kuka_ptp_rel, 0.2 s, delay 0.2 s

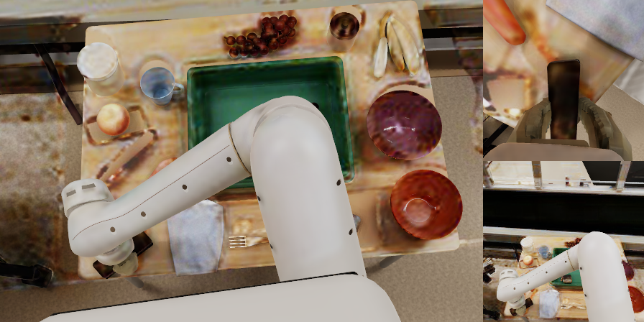R joints 8 56 75 102 -57 69 -19, 371 199 14, 0 0 -100, -86 -51 0, 40. Camera 134 -12 1250, 31 -4 -95, -13 -99 0

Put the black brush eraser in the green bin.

PTP_REL {A1 -0.59, A2 -1.51, A3 0.86, A4 -0.04, A5 1.62, A6 0.67, A7 -0.62}
GRIP(0.0)
